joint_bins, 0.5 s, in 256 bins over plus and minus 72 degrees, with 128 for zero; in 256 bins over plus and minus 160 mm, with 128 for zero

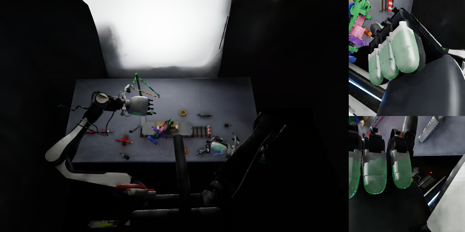R joints -102 -48 44 -20 78 -124, 274 -251 67, 30 -2 -95, -16 -99 -3, 75, tips 26 118 71, 32 18 81, 15 70 -3, 30 67 -19, 44 66 -31. L joints 2 -44 64 107 -65 0, 401 157 230, 33 -15 -93, -8 -99 13, 83, tips 3 -130 86, 3 -23 91, 16 -80 19, 36 -79 13, 54 -79 7. Camera -132 25 1203, 46 -3 -89, -1 -100 2

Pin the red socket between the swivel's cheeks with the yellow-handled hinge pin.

117 118 127 142 136 118 186 128 127 128 128 128 128 128 128 128 128 128 128 128 128 128 128 128 128 128 128 128 233 128 128 128 128 128 128 128 128 128 128 128 128 128 128 128
